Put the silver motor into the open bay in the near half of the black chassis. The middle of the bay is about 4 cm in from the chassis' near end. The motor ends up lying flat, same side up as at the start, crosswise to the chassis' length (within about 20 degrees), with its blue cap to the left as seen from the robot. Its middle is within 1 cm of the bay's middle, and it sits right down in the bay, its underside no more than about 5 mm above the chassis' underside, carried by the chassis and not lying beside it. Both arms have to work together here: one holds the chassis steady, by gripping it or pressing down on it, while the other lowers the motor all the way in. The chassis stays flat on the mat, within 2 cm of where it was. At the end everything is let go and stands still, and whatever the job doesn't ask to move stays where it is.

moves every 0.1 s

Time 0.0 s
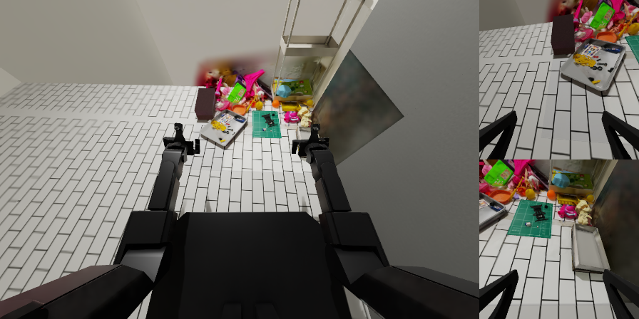C560 R576630352511551585599484497099e580608234 L434630352489552585599515503099e429608234

B505499500
R499497501 B510498501
R498497501 B515497501
R498498500 B518496501
R498498500 B520496501
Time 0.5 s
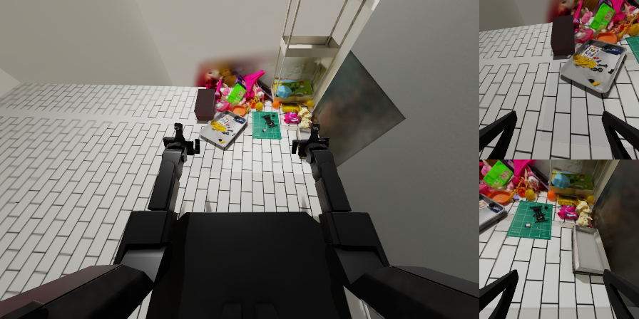C560 R578628353511551585599484496099e582605234 L436628354490552585599515503099e431605236

R498498500 B520495501
R499499501 B520495501
R499499500 B520495501
B519495501
B519495501
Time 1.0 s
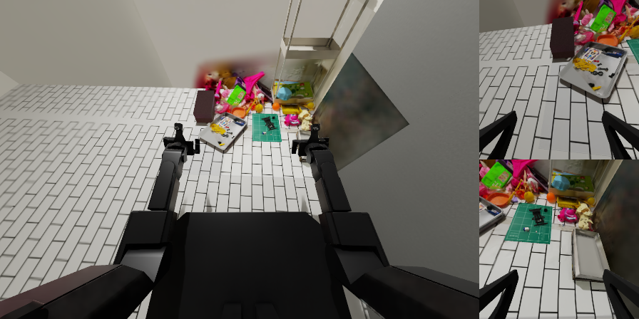C560 R578630349513551585599484495099e580607230 L435630352491552585599515501099e429607234

B519495501
B519495501
B520495501
B520495501
B520495501
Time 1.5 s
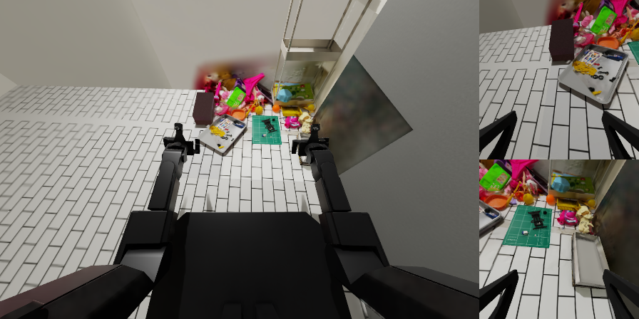C560 R581628351511551585599484496099e584606233 L438628352490552585599515503099e433606234

B520495501
B519495501
B519495501
B519495501
B519495501
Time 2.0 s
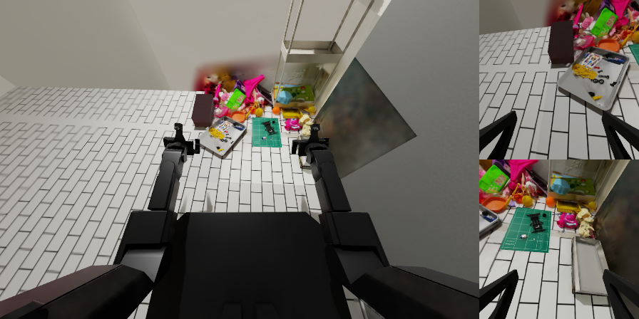C560 R575628351512551585599484496099e579605233 L433628353490552585599515503099e428605235

B520495501
B520495501
B520495501
B520495501
B520495501
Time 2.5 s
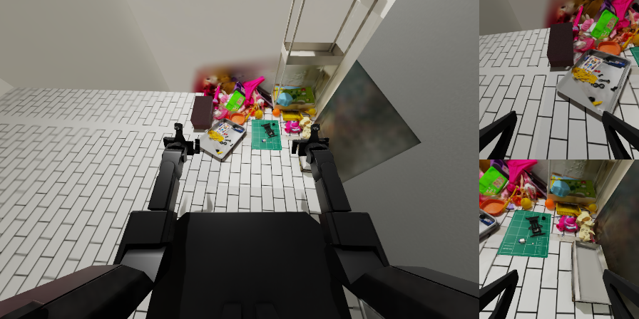C560 R579628350512551585599484496099e583605232 L437628352490552585599515502099e431605234

B519495501
B519495501
B519495501
B519495501
B520495501
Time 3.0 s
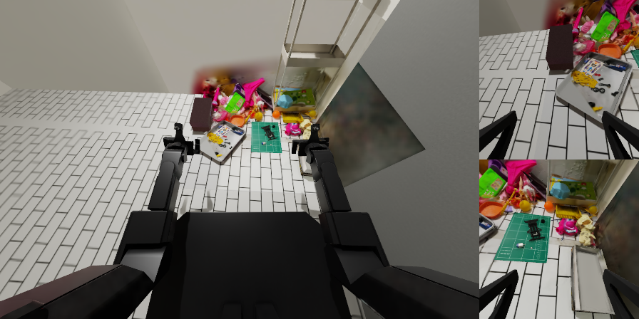C560 R577628350512551585599484495099e580605232 L435628353491552585599515502099e429605235

B520495501
B520495501
B520495501
B519495501
B519495501
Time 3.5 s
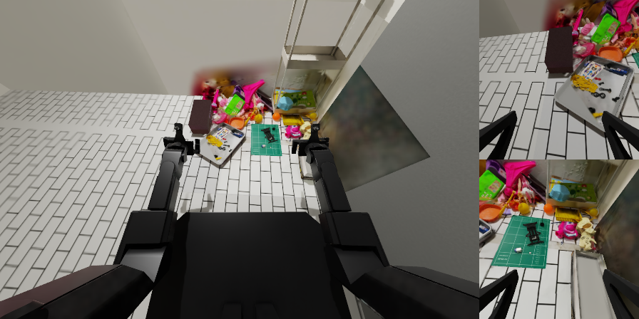C560 R576630352512551585599484496099e579607233 L433630353490552585599515503099e428607235

B519495501
B520495501
B520495501
B520495502
B520495501
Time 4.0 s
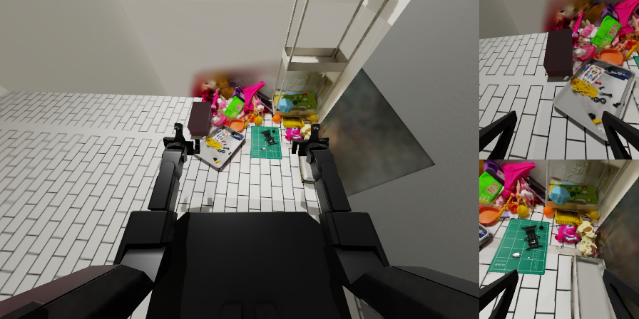C559 R578628354512551585599484496099e581605235 L436628356490552585599515502099e430605238

B520495501
B519495501
B519495501
B519495501
B519495501
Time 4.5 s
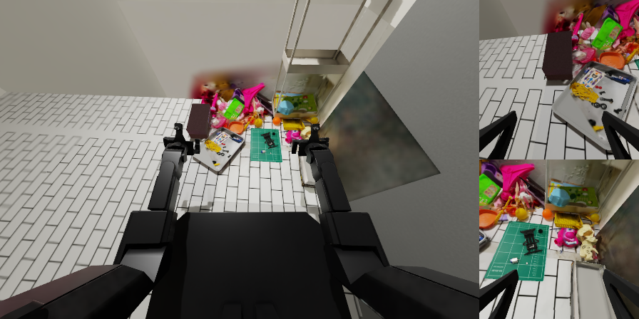C560 R577628351512551585599484496099e581605233 L435628353490552585599515503099e430605235

B520495501
B520495501
B520495501
B520495501
B520495501
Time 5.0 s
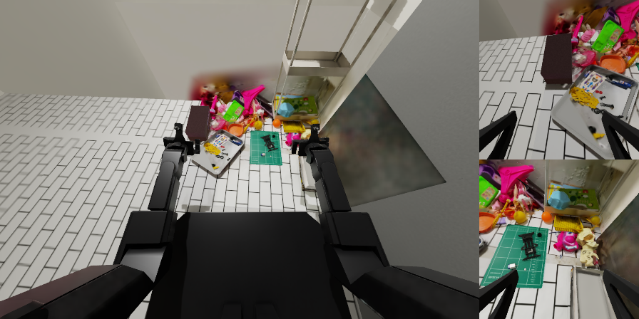C559 R575627354512551585599484496099e579605236 L433627356490552585599515502099e428605238

B519495501
B519495501
B519495502
B520495501
B520495501
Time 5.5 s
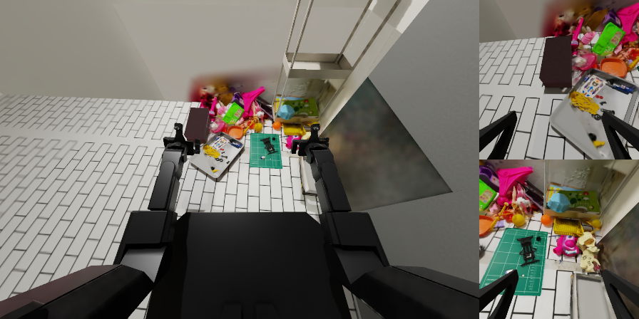C560 R577629351511551585599484497099e582607233 L435630351489552585599515504099e431607233

B520495501
B520495501
B520495501
B519495501
B519495501
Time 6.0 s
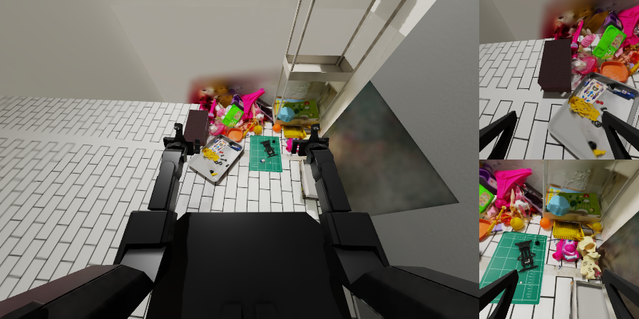C561 R577630349511551585599484496099e581608231 L435630350490552585599515503099e430608232

B519495501
B520495501
B520495501
B520495501
B520495502
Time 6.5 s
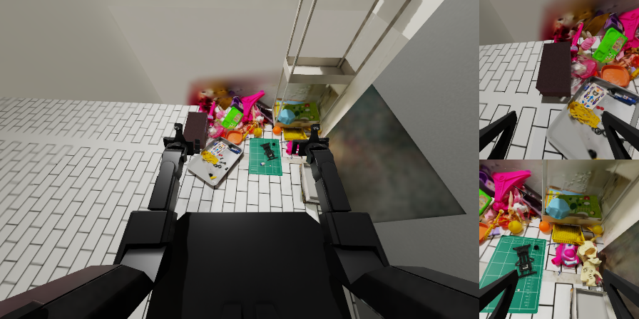C560 R580627356511551585599484497099e585605237 L438627356489552585599515504099e434605237

B519495501
B519495501
B519495501
B519495501
B520495501
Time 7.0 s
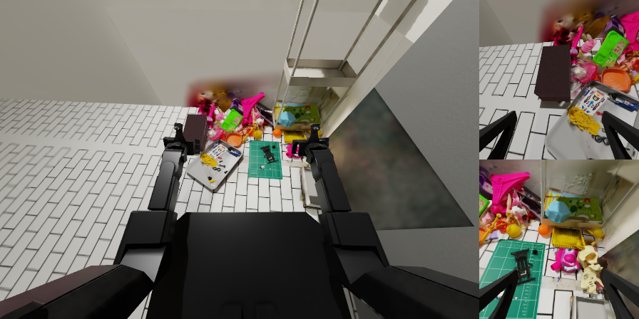C560 R578627350512551585599484496099e582605232 L436627352490552585599515503099e431605233

B520495501
B520495501
B520495501
B520495501
B519495501
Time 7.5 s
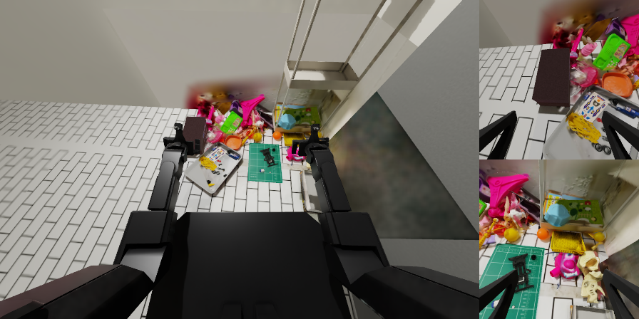C560 R580627351512551585599484495099e583605233 L438627353490552585599515502099e432604235

B519495501
B519495501
B520495501
B520495501
B520495501
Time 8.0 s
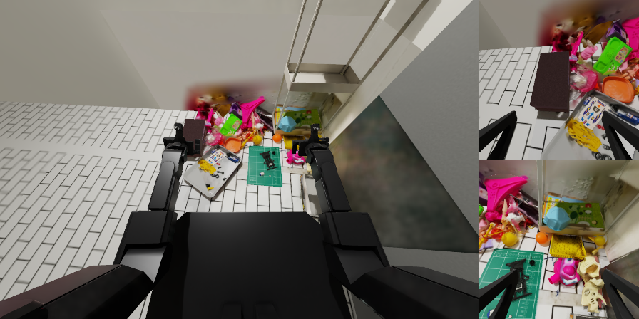C560 R578628351511551585599484497099e583606233 L436629351489552585599515503099e432606233

B520495501
B519495501
B519495501
B519495501
B519495502
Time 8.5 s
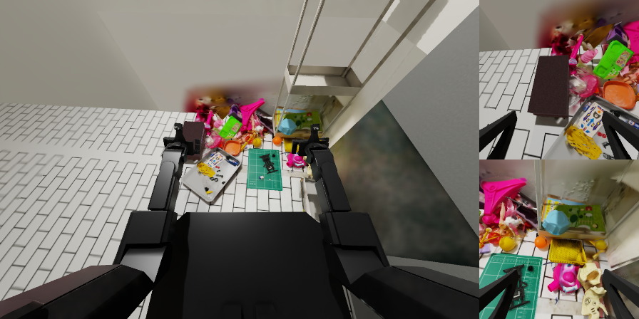C562 R578632346513551585599484495099e581610227 L436632349491552585599515501099e430609231

B520495502
B520495501
B520495501
B520495501
B520495501
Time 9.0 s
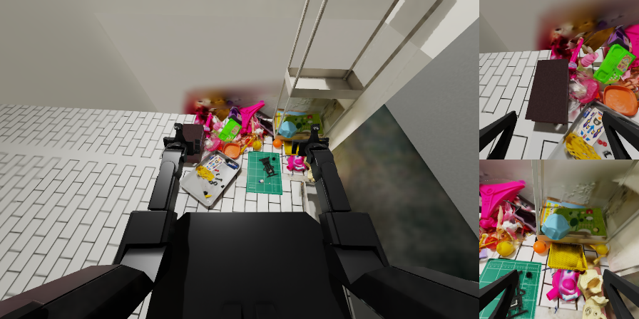C560 R576629354511551585599484496099e581607235 L434629354489552585599515503099e429607236

B519495501
B519495501
B519495501
B519495501
B520495501
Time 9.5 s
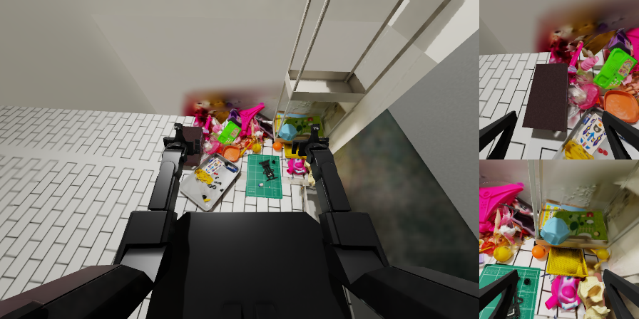C561 R575632345511551585599484497099e579610226 L433632346489552585599515503099e428609227

B515496501
B510497501
B505498500
hold
hold
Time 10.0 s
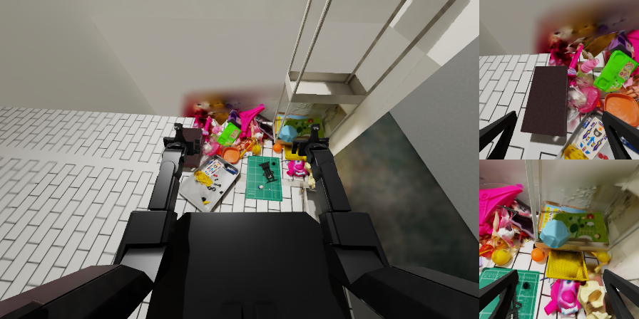C560 R577628350510551585599484497099e582606232 L435628350489552585599515504099e431606232

hold
R501507500e500507500 L500506500e500507500
R500514500e500514500 L500513500e500514500
R500521500e500520500 L500521500e500520500
R500526500e500526500 L500527500e500526500
R501531500e500530500 L500530500e500530500
R500535500e500534500 L500534500e500534500
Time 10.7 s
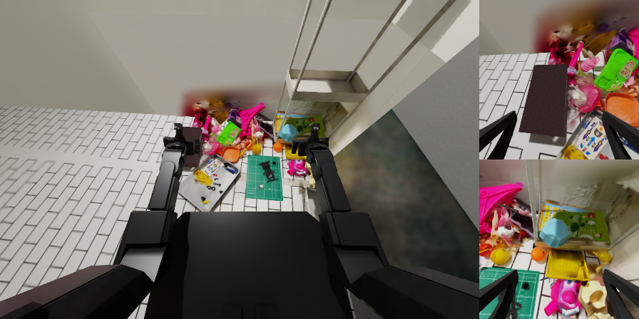C561 R578627352512550586599484496099e582605233 L436627353490551585599515503099e431605235

R500533500e500532500 L500531500e500532500
R500530499e500530500 L500529499e500530500
R500528499e500528500 L500524500e500528500
R500526499e500526500 L500522500e500526500
R500525499e500524500 L500521500e500524500
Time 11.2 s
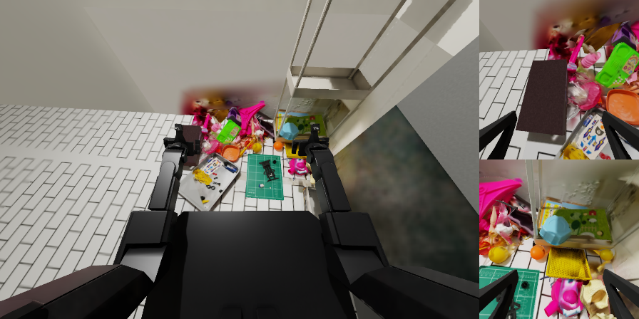C560 R579628356510551585599484497099e584606238 L437630355489552584599515504099e433606237

R500523500e500522500 L500519500e500522500
R500521500e500520500 L500517500e500520500
R500519500e500518500 L500515500e500518500
R500517500e500516500 L500514501e500516500
R501515500e500514500 L500513501e500514500
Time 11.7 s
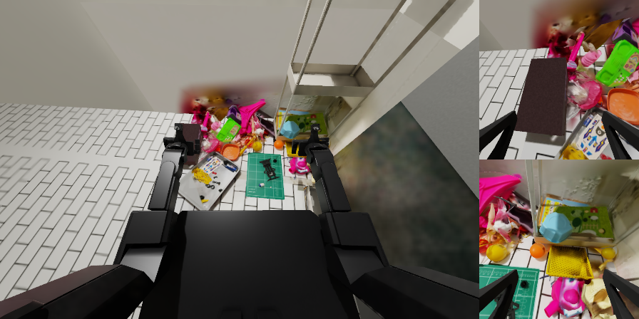C560 R577629350511551585599484496099e581606232 L434629351489552585599515503099e430606233

R501513499e500512500 L500511500e500512500
R500511499e500510500 L500510500e500510500
R501509500e500508500 L500508500e500508500
R500508500e500506500 L500506500e500506500
R500507499e500507500 L500505499e500506500
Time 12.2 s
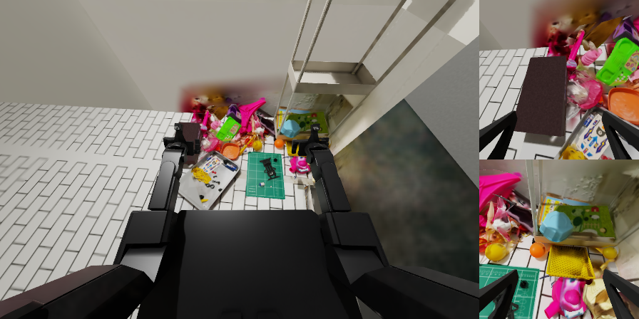C561 R577624350511551585599484497099e582602231 L435624350489552585599515504099e431602231

R500508499e500507500 L500506500e500507500
R500508500e500506500 L500506500e500506500
R500506500e500505501 L500504500e500505500
R500505499e500505500 L500504499e500505500
R500505499e500505500 L500504499e500505500
R500505500e500505500 L500504500e500505500
R500505500e500505500 L500504500e500505500
